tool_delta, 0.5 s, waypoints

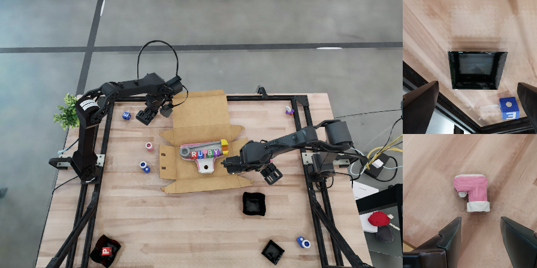R 249 983 337, 37 89 27, 58 1 -82, 34. L -227 978 582, -32 93 17, -48 0 -88, 71. Camera 1041, 0 90 43, 100 0 0

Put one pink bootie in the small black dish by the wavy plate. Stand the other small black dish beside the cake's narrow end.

R499501543501502500499 L500499543500500500501
